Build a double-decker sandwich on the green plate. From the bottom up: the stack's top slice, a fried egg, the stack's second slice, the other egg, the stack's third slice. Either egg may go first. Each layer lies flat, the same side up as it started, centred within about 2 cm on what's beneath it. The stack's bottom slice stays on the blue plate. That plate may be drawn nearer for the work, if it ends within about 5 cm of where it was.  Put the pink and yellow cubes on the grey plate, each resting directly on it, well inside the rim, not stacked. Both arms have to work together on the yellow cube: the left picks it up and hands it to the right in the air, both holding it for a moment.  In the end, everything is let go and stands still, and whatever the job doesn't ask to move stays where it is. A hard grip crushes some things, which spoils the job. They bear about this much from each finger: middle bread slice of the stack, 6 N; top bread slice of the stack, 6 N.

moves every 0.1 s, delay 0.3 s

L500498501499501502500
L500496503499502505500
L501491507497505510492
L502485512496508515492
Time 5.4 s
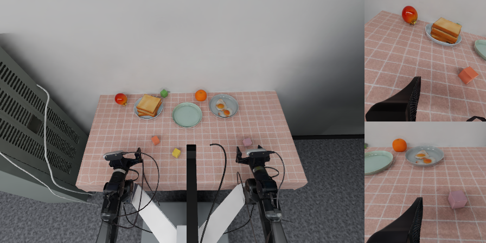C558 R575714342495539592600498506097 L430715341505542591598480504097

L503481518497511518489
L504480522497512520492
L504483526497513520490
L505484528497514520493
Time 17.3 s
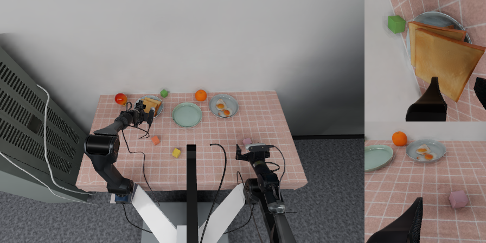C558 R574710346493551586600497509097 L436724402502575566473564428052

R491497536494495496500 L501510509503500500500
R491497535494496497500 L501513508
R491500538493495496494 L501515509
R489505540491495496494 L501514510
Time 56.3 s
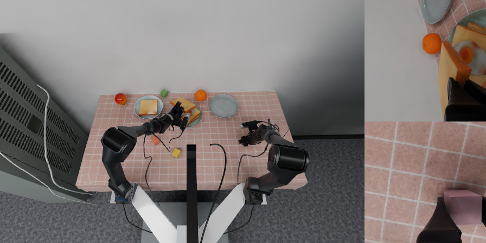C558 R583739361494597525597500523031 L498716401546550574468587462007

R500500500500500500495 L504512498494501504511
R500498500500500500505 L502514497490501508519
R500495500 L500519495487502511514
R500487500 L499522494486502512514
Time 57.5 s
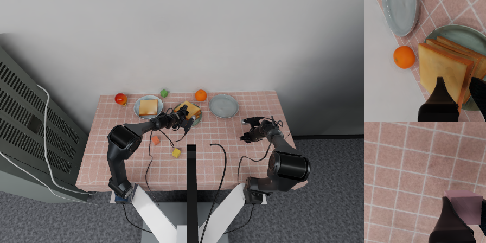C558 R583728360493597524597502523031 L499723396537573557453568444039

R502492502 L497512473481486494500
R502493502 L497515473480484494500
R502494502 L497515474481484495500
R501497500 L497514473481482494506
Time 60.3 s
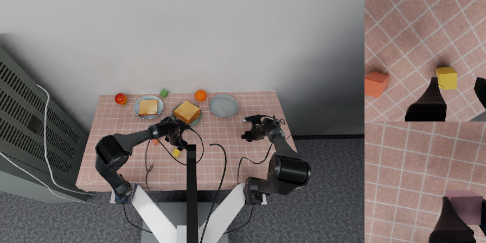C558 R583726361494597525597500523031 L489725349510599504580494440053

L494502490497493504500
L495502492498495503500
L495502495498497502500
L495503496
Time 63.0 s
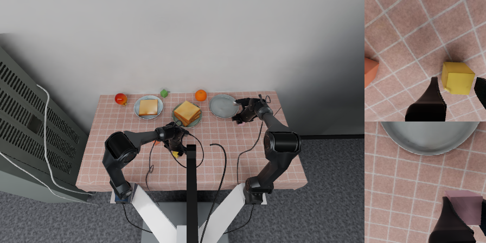C558 R574724388494598521598502521031 L486737345500600498585499448053

R486504530500504500500 L503503502
R483503538501504500500 L503503502
R487503527500503500500 L503503502
R487506526500502499500 L502503502501501500473
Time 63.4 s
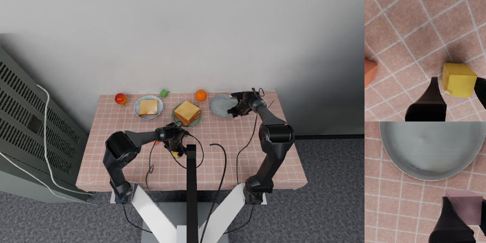C558 R570724397495597522598501519031 L485738345500600497585499448053

R485508530500502499500 L502502501501501500473
R483509537 L501501501500501500485
R481512538
R482515537
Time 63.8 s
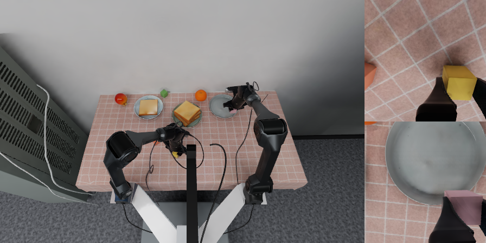C558 R566724407496597524599500515031 L486739346500600498585499447036

R483516533499499500500
R484519528 L500499500500500500506
R485522525500498500500
R489524516 L500496500
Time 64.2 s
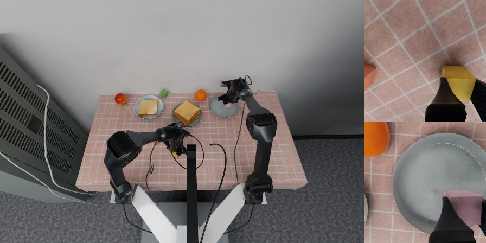C558 R561728422497597525599500514031 L486739346500600499585499447030

R493524508 L500493500
R496519503 L501480500
R496513504 L501469501
R496509503 L503462498498502496500
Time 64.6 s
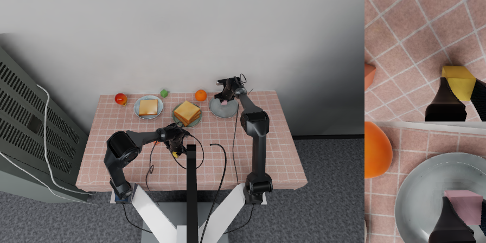C558 R558735427496597524599500515031 L486739346500600499585499447030

R496508501 L505461495497503493500
R497508500 L511470493495505488500
R497508500 L516478493493506483500
R496507500500499500525 L520483495494507480500
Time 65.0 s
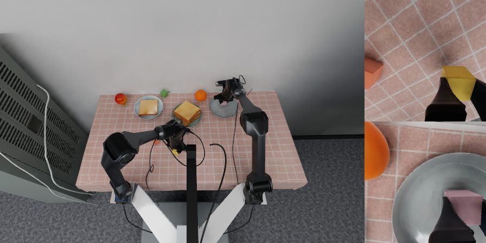C558 R558736428496597525599500515031 L488730346503600498583497445030

R496507501500499500525 L523483498496508477500
R497506500500499500515 L524482503499507476500
R498505500 L523480507501506475500
R499497499 L522478512504504475500
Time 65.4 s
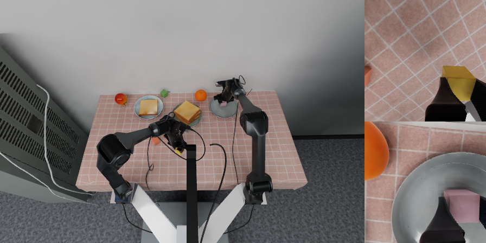C558 R557737428496597525599500515054 L493724345521597490577477440030

R500491497501500500500 L521476515506503475500
R500479493504500500500 L518473520509501476500
R500467491506500501500 L516471524511500477500
R492459490511496501500 L512471527513498479500
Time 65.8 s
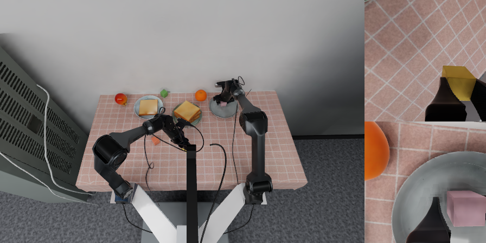C558 R557738428496597525599500516056 L499720347542590489566461436030

R485458489514493501500 L508471528514497481500
R476464485516488501500 L505476523512497485500
R470470483517485500500 L502481517509497489500
R477478488513488500500 L501487509505498493500
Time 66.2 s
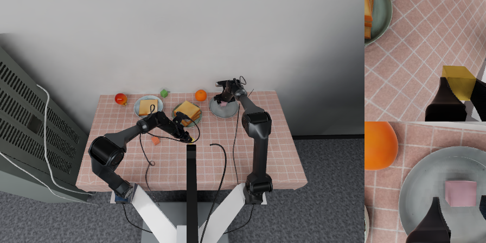C558 R555729424495595532598500518056 L504712356564577500555454430030

R477479485514488500500 L501491504503499496500
R477477481515486500500 L501493501502499498500
R482480484513489500500 L500493500
R480479481514488500500 L500494500
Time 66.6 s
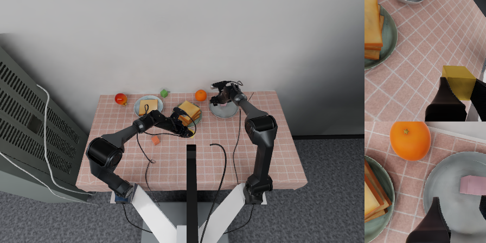C558 R547723418489589544595497531056 L505709360570571506552454428030

R479478476515487500500 L500494500
R483481479514489500500 L500496500
R483480477515488500500 L500497500
R484480473516488500500
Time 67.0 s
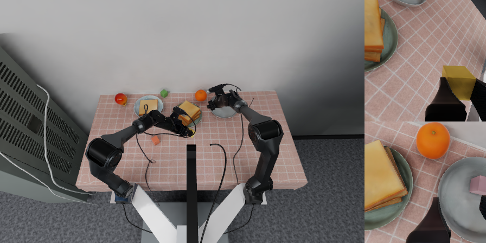C558 R540719410482583553590492543056 L505708361571570507552455428030

R486482475514489500500
R487482473515489500500
R488482469516488501500
R489483471514490501500
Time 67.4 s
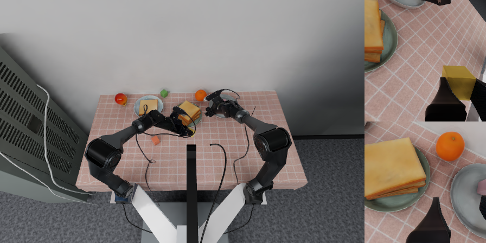C558 R535715402476576561584486552056 L505707360571570508552455428030

R491484469514490502500
R492484465516490502500
R493486467515491502500
R495487466516491501500
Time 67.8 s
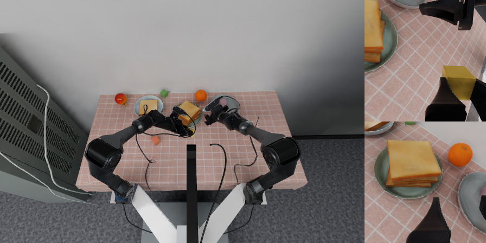C558 R532711391466565568576476561056 L505707360571570508552455428030

R498487464516492502500
R500488466515492502500
R497488465516491503505
R494488463517489503505
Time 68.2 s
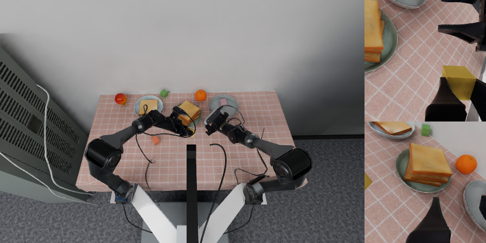C558 R530709379458556572569468565056 L505707360571570508552455428030

R495489470515490502500
R489489474514489503500
R483489476514488503500
R482489480513489503500
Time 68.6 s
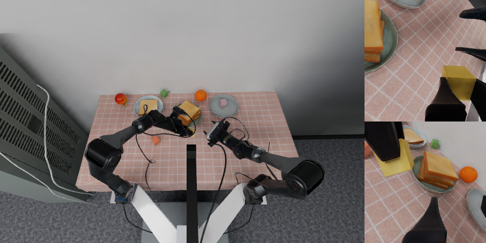C558 R529708366448543574562460567060 L505707360571570508552455428030

R484489483512490502500
R487490485510492502500
R489492487508493502500
R491494489506494502500
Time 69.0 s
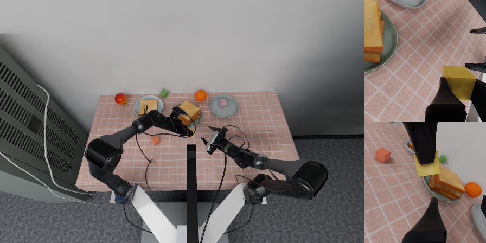C558 R523706358437531571554451569060 L505707360571570508552455428030

R493495492505496502500
R494497494504497501500
R495498494504497500500
R496498494503497500500
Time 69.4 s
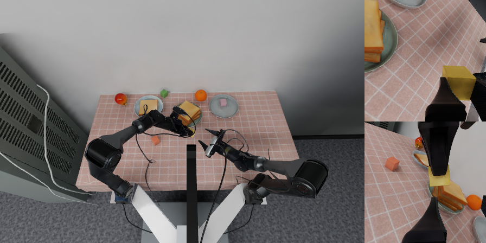C558 R520703353431524568549447569060 L505707360571570508552455428030

R496498494503497501500
R497498495503498501500
R498498497
hold
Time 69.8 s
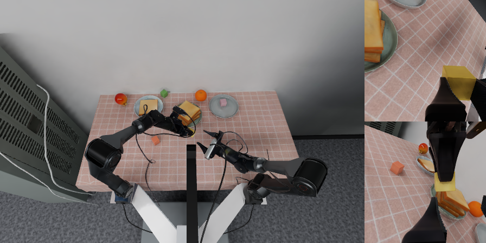C558 R518703351428522566547446570060 L505707360571570508552455428030

hold
R501501502
R501501502
R501501502
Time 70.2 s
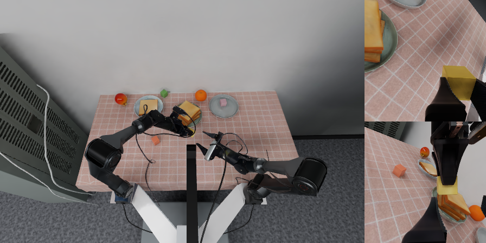C558 R517702350426520564546444569060 L505707360571570508552455428030

hold
hold
hold
R498500503
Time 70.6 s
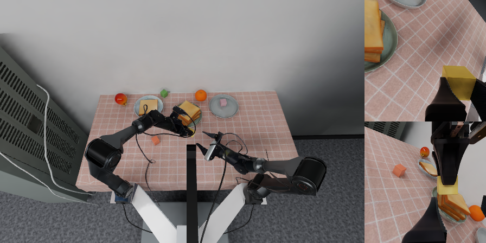C558 R517702350426520565545444569060 L505707360571570508552455428030

R496501504
R489501510
R483500515
R479498519
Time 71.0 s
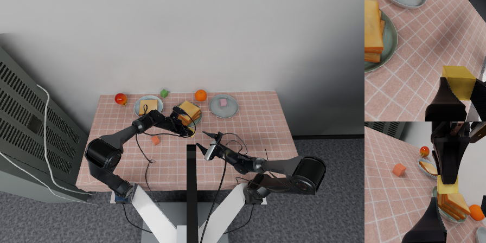C558 R517703350427521565545444569060 L505707360571570508552455428030

R480497519
R483497516
R485497514
R487497511
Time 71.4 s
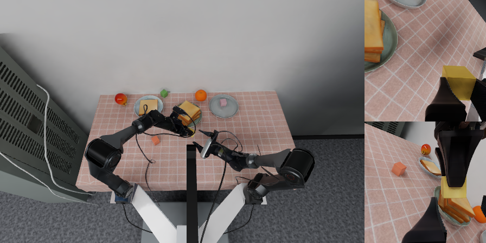C558 R512706354427522565545444570060 L505707360571570508552455428030

R489497510
R490496509
R491496508
R491496508
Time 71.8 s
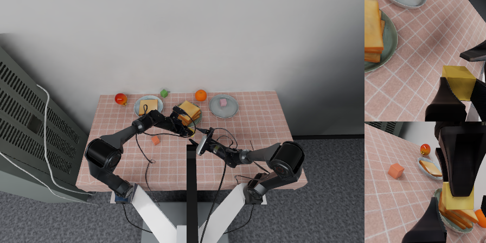C558 R508707358427522565545444570060 L505707360571570508552455428030

R491496508
R493495507
R495495505
R496495503
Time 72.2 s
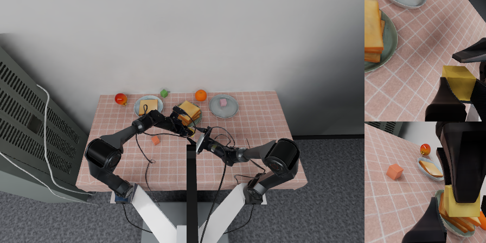C558 R506707360427522565545444570060 L505707360571570508552455428030

R497495502501500501466
R497494502502500502466
R497494502502499502480
R498494502501500502495
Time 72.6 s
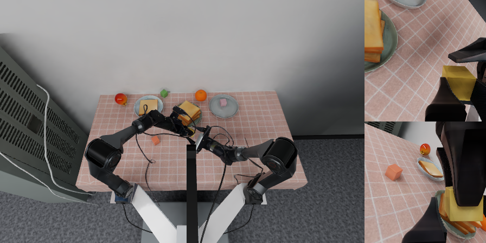C558 R505708361427522565545444569053 L505707360571570508552455428030

R498495502501500501495
R498495502501500501495
R498496501501500501505
R499497501
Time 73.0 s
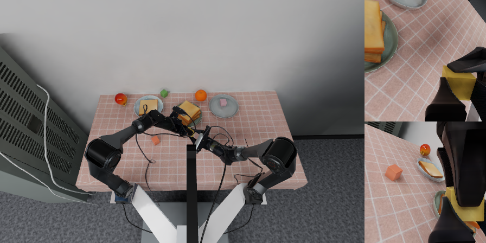C558 R505707361427522565545444569032 L505707361571570508552455428030

R499497501
R499497500
R499497501
R499498500
R500498500
R500498501
R500498501
R500498500
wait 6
L500501500499500500530
L500501500499500500530
R501502499 L500500500500500500518
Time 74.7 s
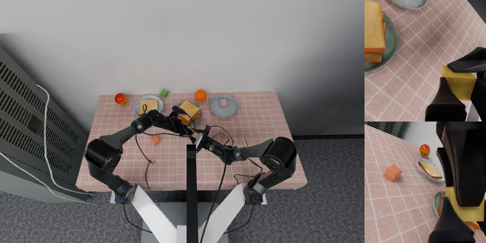C558 R505707361427521565545444569032 L504707361571570509553455428030

R503509497497500497500 L500497500
R502509497497500497500 L500497500
R502509498497500497500 L500498500
R502508498498500498500 L500498500
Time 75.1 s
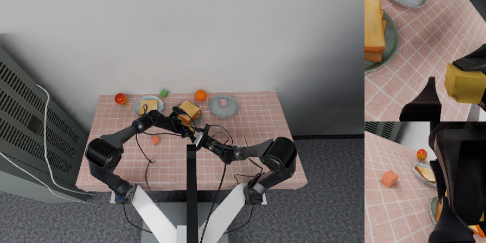C558 R504704362427517566547443567032 L504708361571570508553455428059

R502507498 L497495500
R502505498 L493491500
R501503499 L485483499
R500502500 L478477497
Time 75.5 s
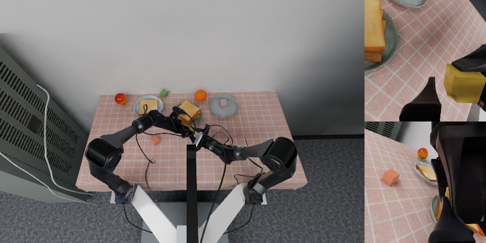C558 R504705362427519565546443568032 L504707361571570508553455428059

L473476496501501501500
L471478494502501503500
R504501497498500499500 L471489492505500509500
R508501493 L471497491508500513500
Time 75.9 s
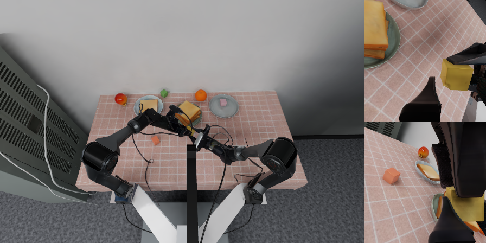C558 R504706362427519565546443568032 L499702360571570508553455428059

R513502494494502499500 L470505493511499516500
R516503497491503499500 L470510493512499518500
R514508512487507498500 L471508496515498517500
R512513526484511497500 L472505501517498516500
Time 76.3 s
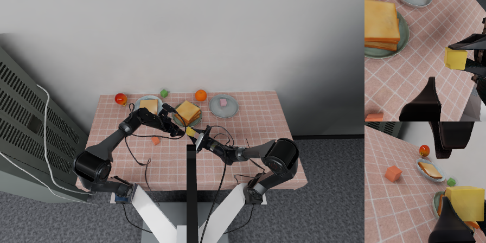C558 R506706360427522565546444570032 L491699358564576512556464426059

R509513536482513497500 L474500504519498514500
R508512541482514497500 L475496506520499513500
R506511530487510498500 L483495506515499508500
R509512529486510498500 L486493507515499506500
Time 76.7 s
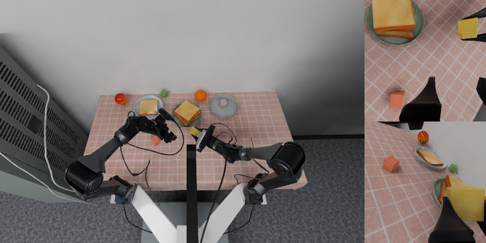C558 R511710366435535567552455573032 L481702355547584526561490422059

R513512533485512498500 L486491508516500506500
R517513537482515497500 L488491507515500505500
R519512537482516497500 L491491507512500504500
R523512534481516498500 L496494505508500502500
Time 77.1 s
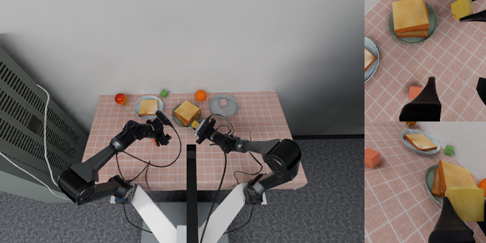C558 R514714375444547568560466573032 L476700356540583538561507421059

R525511532481516498500 L499496504504500500500
R528510529482516498500 L500497503
R529509527482517498500 L500497503
R531507525482519498500 L500497503
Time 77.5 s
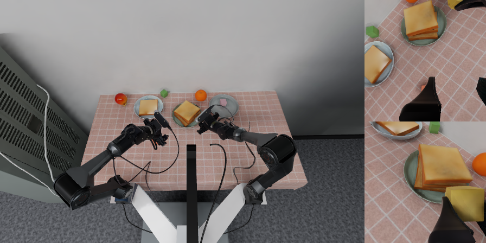C558 R522718388460565565574481565032 L473699357535581547560519422059

R534506523483519497500 L500497503
R536504520483518498500 L500497502
R536503518483517498500 L500498501
R537505518484518499500
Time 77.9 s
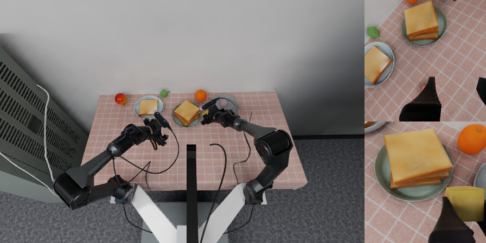C558 R530721395471576558584492553032 L473698357536581547560519422059

R538507519484518499500
R526506514489512499500
R523510516491509499500
R524514521492508499500
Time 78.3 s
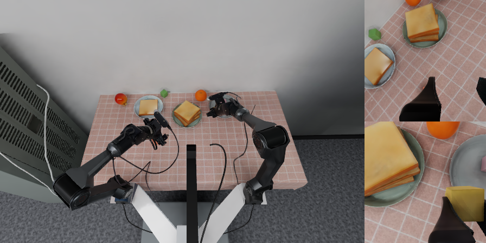C558 R542722401484587547593497536032 L473698358536580548560520422059

R526516525491509498500
R528520526492508498500
R527523525493508498500
R519517517495505499500
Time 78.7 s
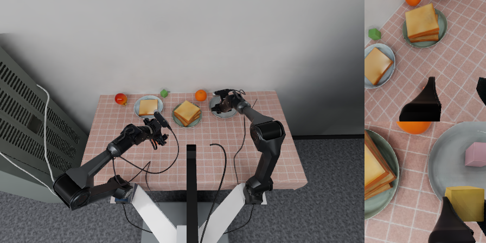C558 R552727408491592538597500523032 L473698358536580548560519423059

R512516510497503499500
R506515506
R503513505
R502510506
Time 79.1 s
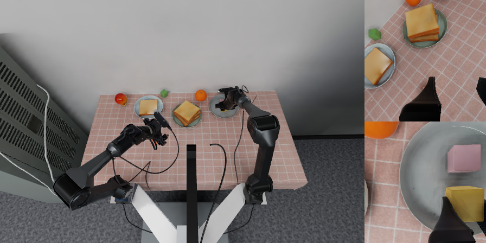C558 R558734413495595532599500516032 L473698358536580548560519423059

R502505505
R502502504
R502501504
R502501503
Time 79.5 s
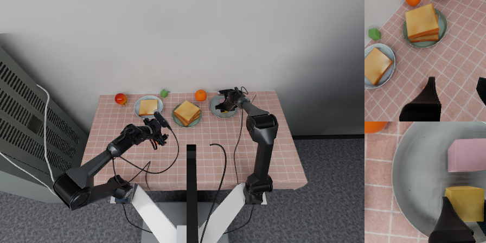C558 R558737413495595530599500515032 L473698358536580548560519423059

R502501503501500500525
R502501503501500500525
R502501502500500500515
hold
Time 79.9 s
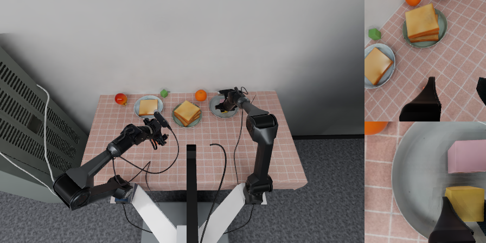C558 R558738414495595531599500515037 L473698358536580548560519423059

hold
hold
hold
hold
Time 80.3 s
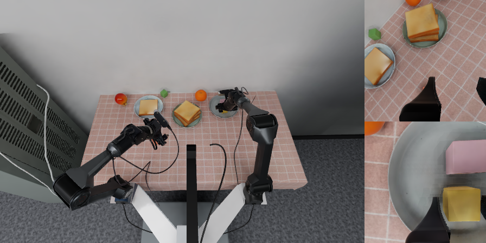C558 R559738414495595531599500515056 L473698358536580548560519423059

hold
R500495499501499500500
R500491497
R501480492504499500500
R502468488506500501500
